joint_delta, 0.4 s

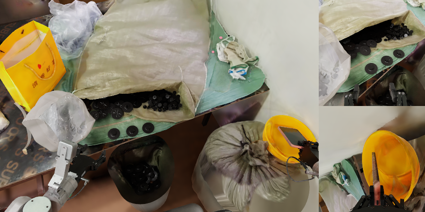R joints -46 7 48 -126 129 6 -44, 232 -538 120, 68 -35 -65, -58 29 -76, 10. L joints 5 65 26 -122 -55 20 6, 418 160 133, 70 -50 -50, -58 -82 0, 62. Camera 116 19 876, 48 -15 -87, -29 -96 0

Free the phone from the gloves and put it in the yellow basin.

R504498486517488504517490 L500500500500500500500501
